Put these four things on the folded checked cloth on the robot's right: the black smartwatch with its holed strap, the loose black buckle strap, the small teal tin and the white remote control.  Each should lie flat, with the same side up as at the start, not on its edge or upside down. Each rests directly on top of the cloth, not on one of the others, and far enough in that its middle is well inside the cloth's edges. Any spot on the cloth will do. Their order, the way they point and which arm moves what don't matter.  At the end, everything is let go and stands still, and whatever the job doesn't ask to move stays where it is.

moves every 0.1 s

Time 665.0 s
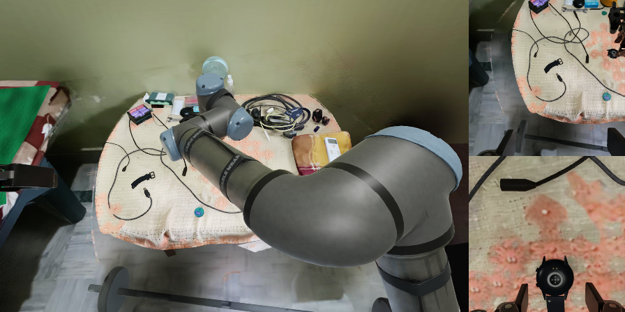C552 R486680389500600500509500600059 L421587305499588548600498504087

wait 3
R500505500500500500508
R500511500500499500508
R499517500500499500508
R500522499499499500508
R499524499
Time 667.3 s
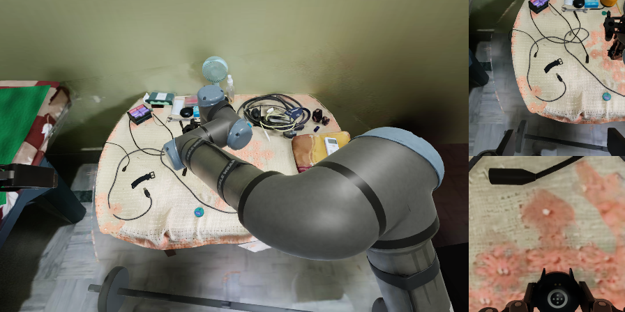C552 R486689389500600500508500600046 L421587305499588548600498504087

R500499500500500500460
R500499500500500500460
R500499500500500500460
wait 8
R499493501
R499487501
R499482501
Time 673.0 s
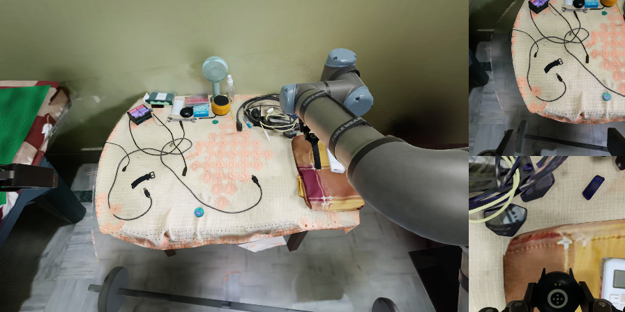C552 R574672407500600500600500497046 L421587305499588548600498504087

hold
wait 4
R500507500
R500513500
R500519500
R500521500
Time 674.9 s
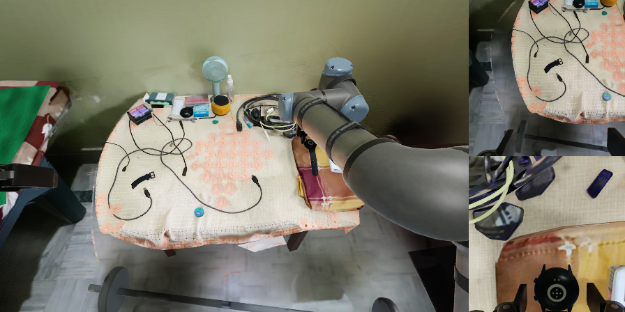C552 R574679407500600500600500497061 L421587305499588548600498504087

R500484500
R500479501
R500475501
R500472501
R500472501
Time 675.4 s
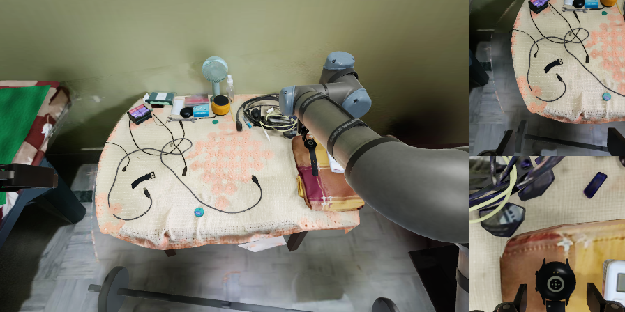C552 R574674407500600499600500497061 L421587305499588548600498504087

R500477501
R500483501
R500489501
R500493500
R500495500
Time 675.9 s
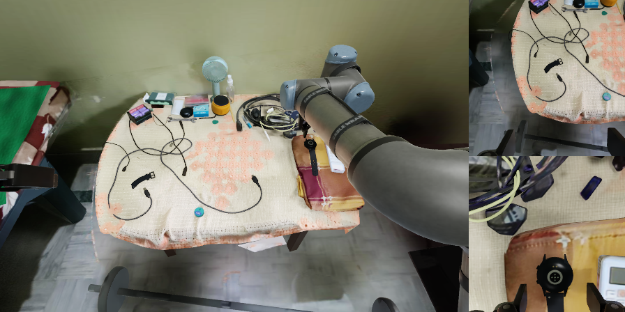C552 R574670407500600499600500497061 L421587305499588548600498504087

R500496500
R500497500
hold
hold
hold
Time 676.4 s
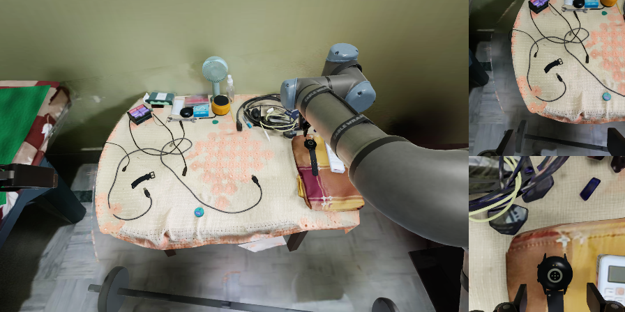C552 R574669407500600499600500497061 L421587305499588548600498504087

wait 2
R495502499
R481503497500501500500
R460504492500503500500
R435506485500505500500
R411507476500508500500
R389509466500510500500
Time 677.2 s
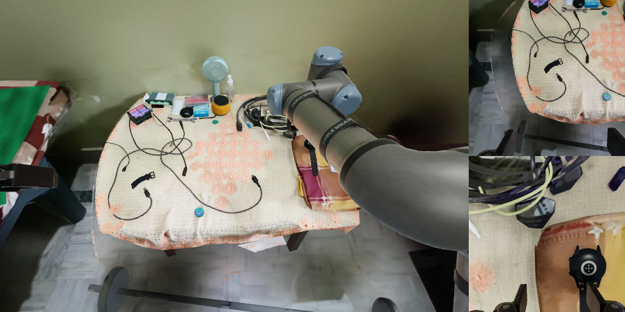C552 R561670404500600499600500494061 L421587305499588548600498504087

R373510454500511500500
R398508461500509500500
R391509451500510500500
R387511440500511500500
R410509450500509500500
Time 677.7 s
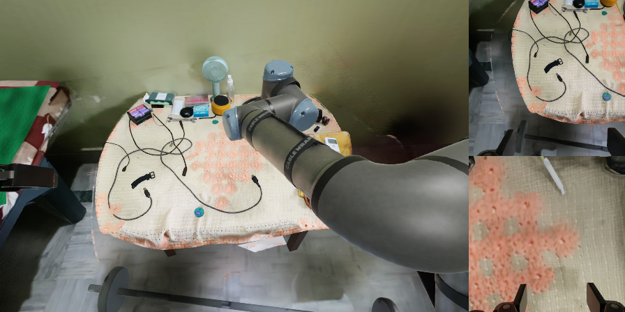C552 R527673391500600499599500483061 L421587305499588548600498504087

R402510438500510500500
R399511427500511500500
R420509440500509500500
R417510429500510500500
R419511423500510500500
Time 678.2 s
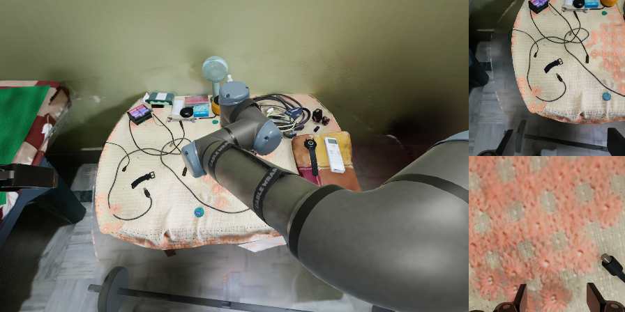C552 R500676372500600499596500473061 L421587305499588548600498504087

R419511415500511500500
R423511413500511500500
R434511418500510500500
R447509429500509500500
R463507447500506500500
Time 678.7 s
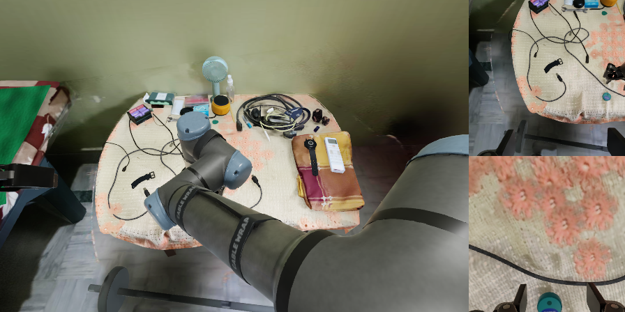C552 R478679348500600499593500463061 L421587305499588548600498504087

R477505465500504500500
R487503479
R493502489
R496501494
R498501497
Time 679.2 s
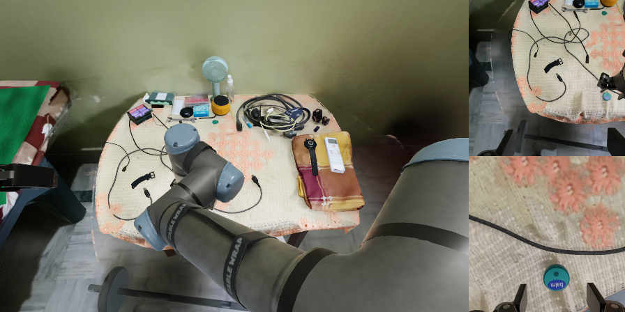C552 R474680341500600499592500460061 L421587305499588548600498504087

hold
hold
hold
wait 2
R501505501500500500491
R502511501500500500491
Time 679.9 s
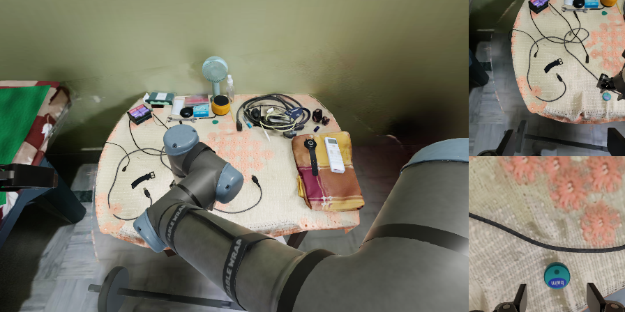C552 R473680341500600499592500460061 L421587305499588548600498504087

R502517501500500500491
R503523501
R503522501
R502520501
R502518500
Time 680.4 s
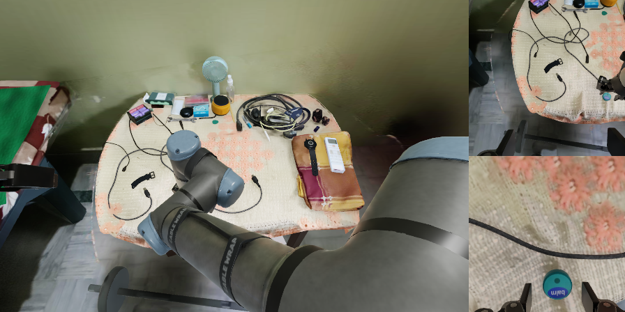C552 R474685341500600500592500460052 L421587305499588548600498504087

R501515500
R501512500
R501509500
R501506500
R501505500
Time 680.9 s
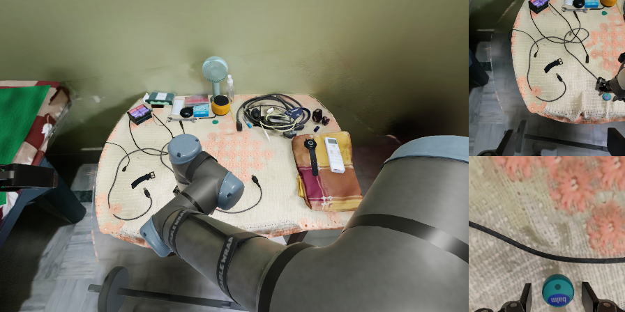C552 R474688341500600500592500460052 L421587305499588548600498504087

R501504500
R501503500500500500460
R501502500500500500460
R501501500500500500460
hold
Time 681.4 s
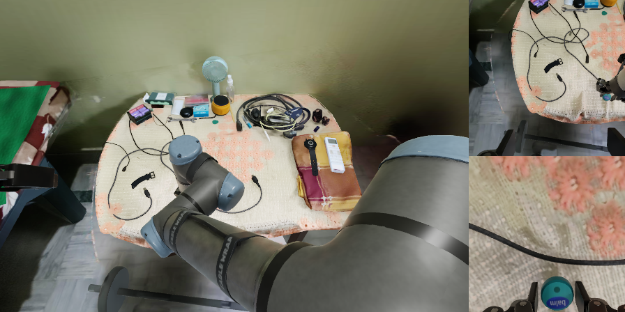C552 R474689341500600500592500460035 L421587305499588548600498504087

R500500500500500500460
R500499500500500500469
R500493500500500500469
R500487500500500500469
R500481500
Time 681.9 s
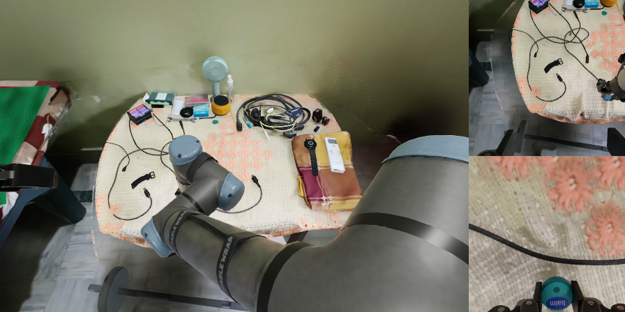C552 R475688341500600499592499460031 L421587305499588548600498504087

R499476500
R498473501
R499473501
R498472501
R499478501
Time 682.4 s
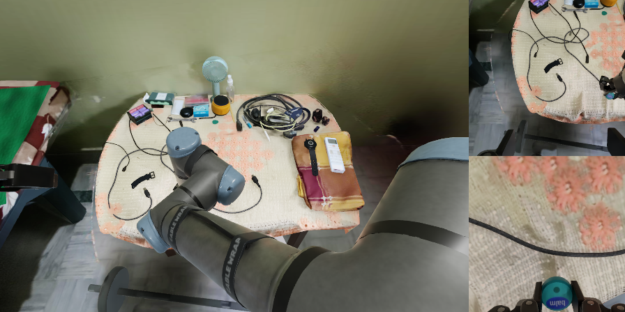C552 R474682341500600499592499460031 L421587305499588548600498504087

R499484501
R499489501
R499493501
R499495501
R499496500
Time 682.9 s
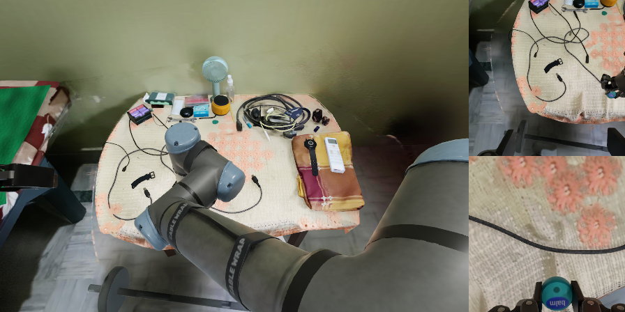C552 R474679341500600499592500460031 L421587305499588548600498504087

R499498500
hold
hold
R508500505500502500490
R531499518500507500490
R568498537500514500490
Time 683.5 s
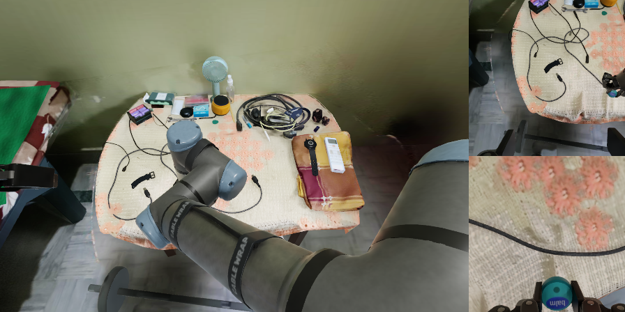C552 R477678343500600500591500459031 L421587305499588548600498504087

R612496553500523500490
R600497546500520499490
R633496550500526499490
R602498535500520499490
R636497536500526500490
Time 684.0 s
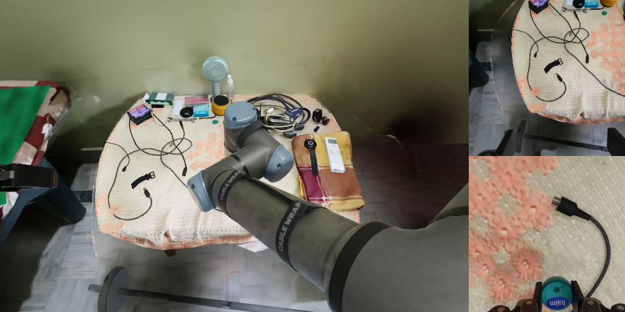C552 R508676357500600500580500439031 L421587305499588548600498504087

R606498524500520500490
R640496522500527500490
R608497514500521500490
R637496509500526500490
R606498504500520500490
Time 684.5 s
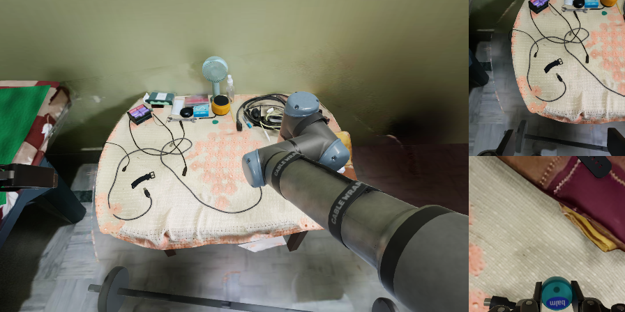C552 R545675364500600500562500422031 L421587305499588548600498504087

R628497496500524500490
R635497488499526500490
R609498487499521500490
R603498483499520500490
R579499483499515500490
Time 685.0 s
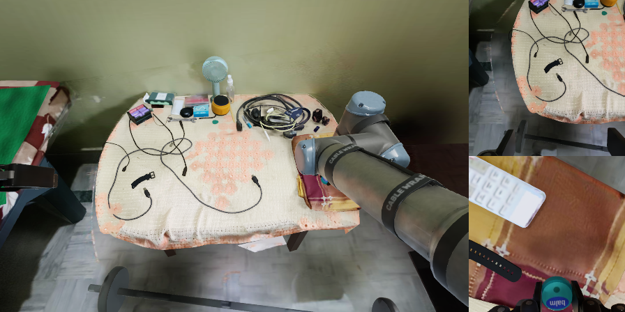C552 R580674362500600500543500410031 L421587305499588548600498504087

R555500486500511500490
R534500490500507500490
R519501494500504500490
R509501497
R505501498
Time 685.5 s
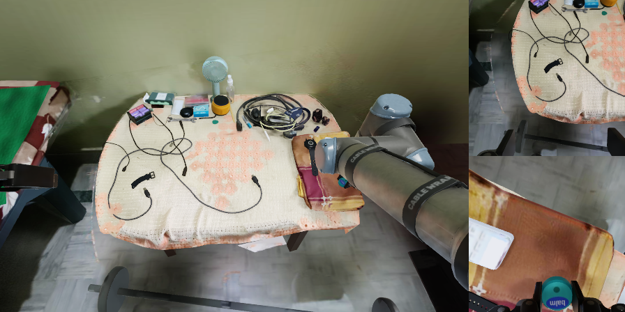C552 R591673360500600500536500407031 L421587305499588548600498504087

R502501499
R501501499
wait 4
R499507500
R500513500
R500518500
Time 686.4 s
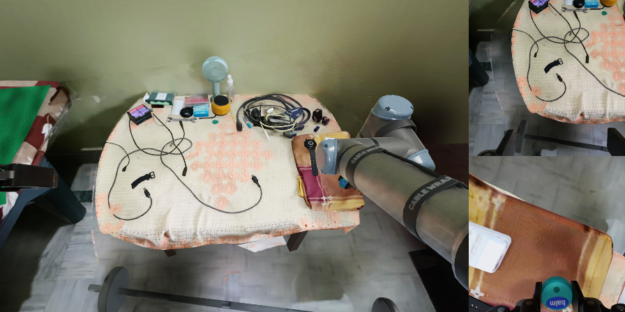C552 R591674359500600500535500406031 L421587305499588548600498504087

R500523500
R500519500
R500517500
R500515500
R500512500
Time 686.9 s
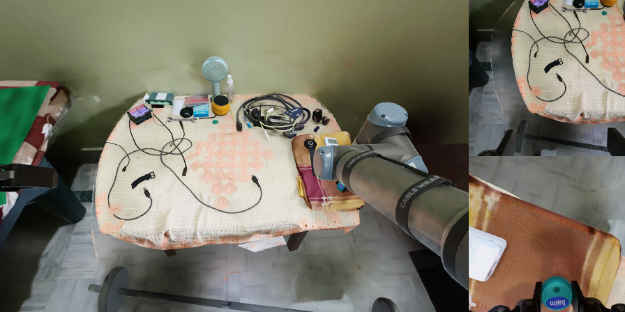C552 R591680359500600500535500406031 L421587305499588548600498504087

R499510500
R500508500500499500515
R500506499500499500515
R500504499500499500515
R500503499499500500515
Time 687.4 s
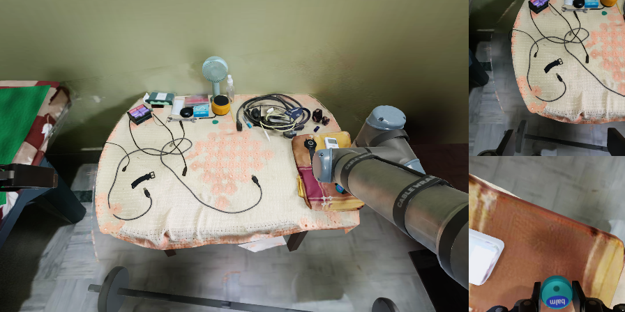C552 R591681359500600500536500407040 L421587305499588548600498504087

R500496500499500500526
R500490500499500500514
R499483500500500500514
R499478501500500500514
R499474501
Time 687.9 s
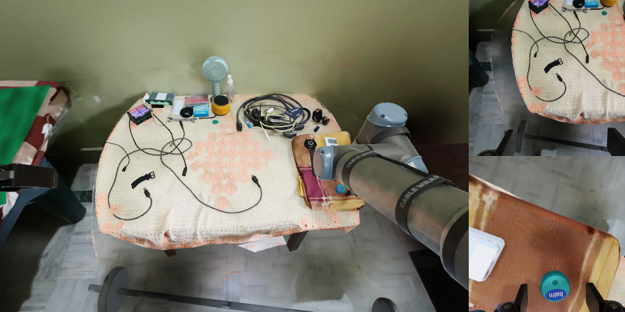C552 R591679359500600499536500407060 L421587305499588548600498504087

R500474501
R500473501
R500479501
R500485501
R500491501
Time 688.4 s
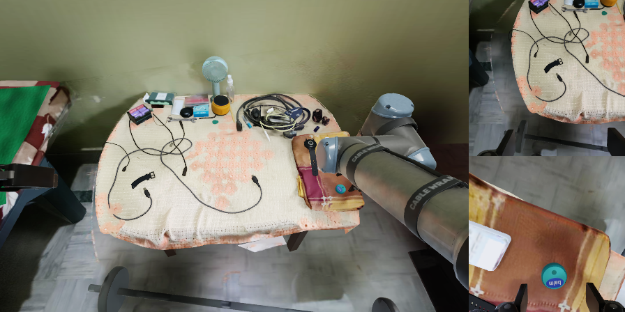C552 R591673359500600499536499407060 L421587305499588548600498504087

R500494501
R500497501
hold
hold
hold
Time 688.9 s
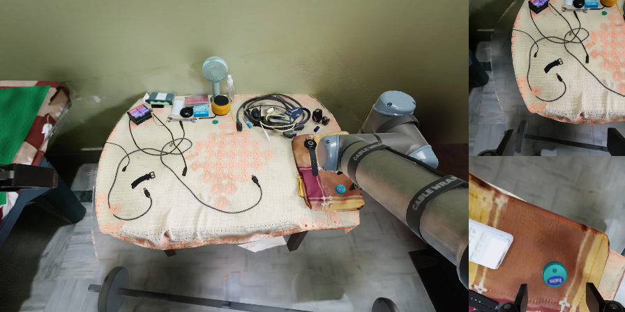C552 R591671359500600500536500407060 L421587305499588548600498504087

hold
R498495499501498500500
R493479498503493499500
R486454494506485498500
R479426487509475497500
R472399477512465496500
R467378464515457494500
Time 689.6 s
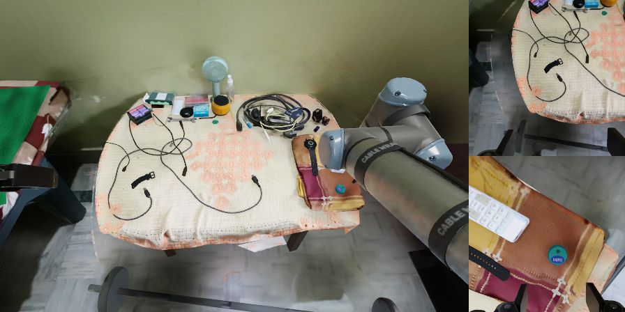C552 R587655357501600507552506415060 L421587305499588548600498504087

R474401468513465495500
R473393457515461493500
R475389445516457491500
R480413453513465493500
R482407441515461491500
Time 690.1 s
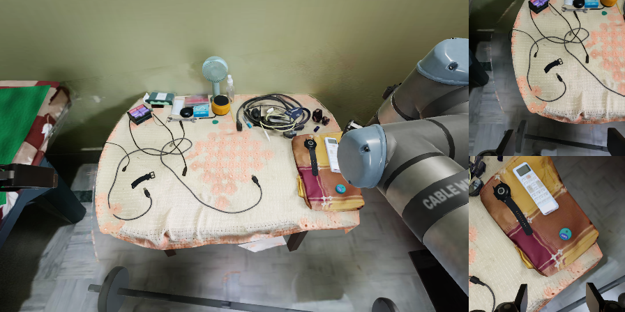C552 R578622345502597524583512445060 L421587305499588548600498504087

R485408431516459489500
R488407421518456487500
R492412416518456486500
R497425419517459487500
R501441430514466488500
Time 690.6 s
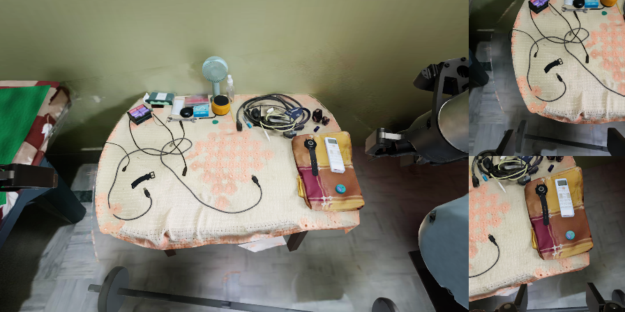C552 R575595323499591541599507487060 L421587305499588548600498504087

R502460446511475491500
R502476465507484494500
R502488479504491496500
R501495489502495498500
R501498495
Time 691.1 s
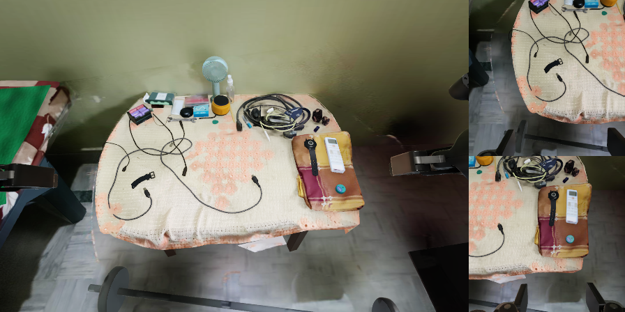C552 R575586312497588548600501505060 L421587305499588548600498504087

R500500498
hold
hold
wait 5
L498501502499501500500
L494505509498504501500
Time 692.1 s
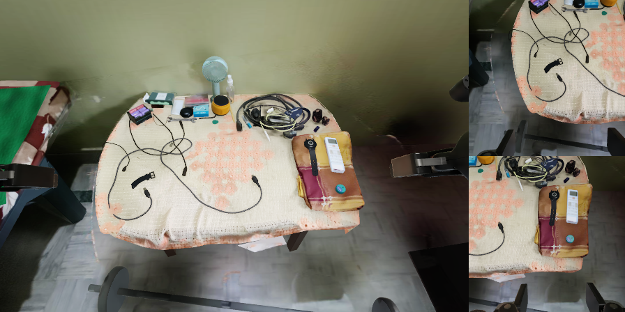C552 R575587311497588548600501506060 L421587305499588548600498504087

L486511520496508502500
L479519534493513504500
L472530549491519505500
L467543564488524507500
L467559578486529508500
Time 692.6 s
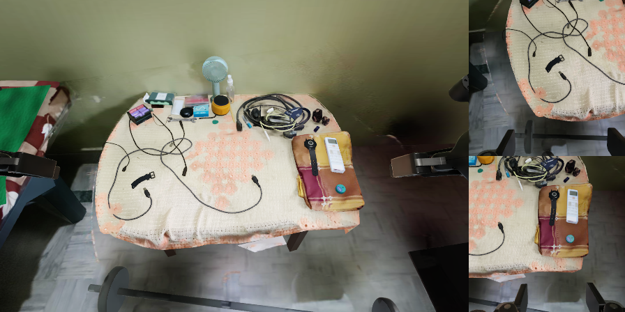C552 R575587311497588548600501506060 L414594316503591541599502489087

L469576590485533509500
L476593599484536509500
L484577578487528507500
L493590580487530507500
L502603581486531508500
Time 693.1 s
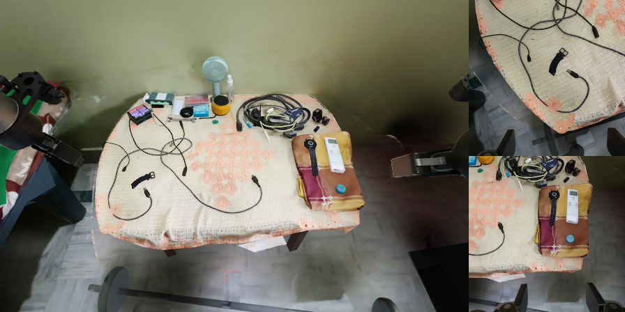C552 R575587311497588548600501506060 L407618341506597525590506458087

L504584564489525506500
L511599567488527507500
L518610565488529507500
L517589551491523505500
L522598550490525505500
